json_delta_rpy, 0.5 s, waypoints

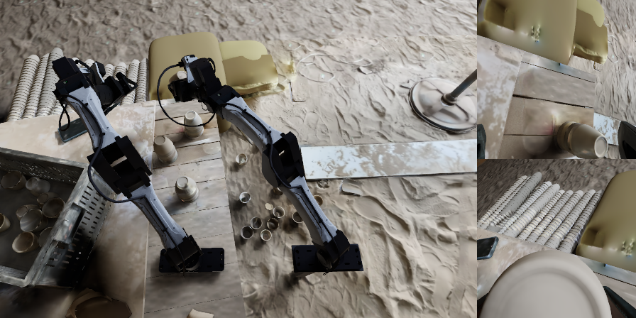R 540 255 201, 60 69 -40, 60 -72 -34, 68. L 498 431 213, 67 -26 -69, 25 -80 54, 93. Camera -115 50 892, 47 1 -88, -1 -100 -2

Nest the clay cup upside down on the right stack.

{"right": {"position": {"x": -28.1, "y": -11.5, "z": -56.7}, "rotation": {"roll": -19.4, "pitch": 2.5, "yaw": 2.3}, "grip": 0.67}, "left": {"position": {"x": -24.5, "y": 52.1, "z": 7.4}, "rotation": {"roll": 23.4, "pitch": -0.8, "yaw": -6.0}, "grip": 0.95}}
